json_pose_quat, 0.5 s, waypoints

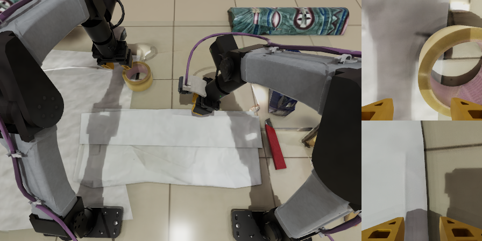R 344 -51 52, 1 52 -86, 100 -6 -3, 25. L 471 207 89, 12 0 -99, -1 -100 0, 43. Camera 72 -13 546, 40 1 -92, 2 -100 -1
{"right": {"position": [0.344, -0.051, 0.052], "rotation": [0.194, -0.702, -0.659, -0.186], "gripper": 0.025}, "left": {"position": [0.471, 0.207, 0.089], "rotation": [0.002, 0.998, -0.003, 0.061], "gripper": 0.043}}

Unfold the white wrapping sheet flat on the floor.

{"right": {"position": [0.350, -0.040, 0.043], "rotation": [0.206, -0.693, -0.661, -0.202], "gripper": 0.024}, "left": {"position": [0.475, 0.204, 0.088], "rotation": [0.000, 0.998, 0.003, 0.062], "gripper": 0.042}}
